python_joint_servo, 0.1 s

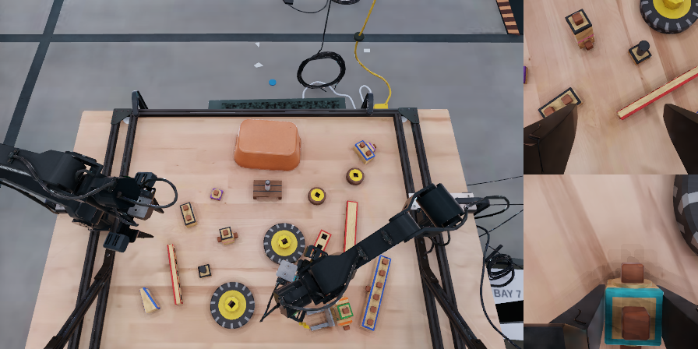R joints 29 120 80 -41 12 53, -170 -82 23, 11 24 -97, 91 -42 0, 31. L joints -16 51 53 -64 0 0, -58 259 203, -13 -46 -88, -96 27 0, 57. Camera -298 -4 1021, 41 1 -91, 0 -100 -1
right.servo_j([0.502, 2.089, 1.389, -0.713, 0.206, 0.923])
right.gripper.move(0.031)
left.servo_j([-0.281, 0.893, 0.924, -1.109, -0.006, -0.008])
left.gripper.move(0.057)

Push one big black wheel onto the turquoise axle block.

right.gripper.move(0.000)
left.servo_j([-0.302, 1.005, 0.965, -1.065, 0.009, -0.089])
left.gripper.move(0.056)
